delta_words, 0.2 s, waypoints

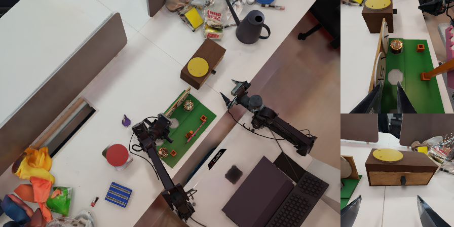R 300 1380 481, -69 24 69, 68 -12 72, 88. L -17 1347 282, 51 61 60, 77 -1 -64, 22. Camera 1498, 0 97 24, 100 0 0

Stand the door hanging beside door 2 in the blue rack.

R right 0 L left 9 away 17 tipleft 1 close 1
